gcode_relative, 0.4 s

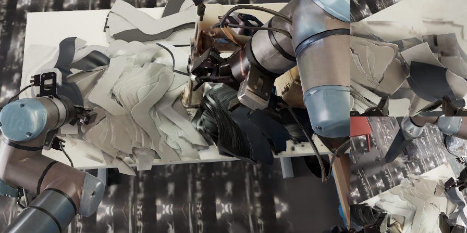R 353 -57 413, 2 41 -91, 38 84 39, 79. L 455 286 163, 48 -6 -87, 38 91 14, 81. Camera 77 29 1011, 37 -2 -93, -4 -100 0

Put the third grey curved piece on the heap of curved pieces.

T1 G91 G1 X18.0 Y-30.0 Z-47.7 A-0.7 B-1.2 C1.3 S79.0
T2 G91 G1 X0.0 Y0.0 Z0.0 A0.0 B0.0 C0.0 S81.1
